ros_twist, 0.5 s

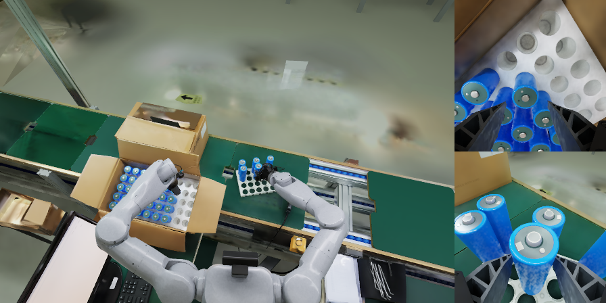R 636 -103 132, 67 44 -60, 54 -84 -2, 39. L 451 348 205, 17 5 -98, -75 -64 -16, 49. Camera -82 30 1354, 56 4 -83, 6 -100 0

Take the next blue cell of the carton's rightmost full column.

right_twist: {linear: {x: 0.000, y: -0.001, z: 0.000}, angular: {x: 0.00, y: 0.00, z: 0.00}}
right_gripper: {position: 0.000}
left_twist: {linear: {x: 0.000, y: 0.000, z: 0.000}, angular: {x: 0.00, y: 0.00, z: 0.00}}
left_gripper: {position: 0.047}
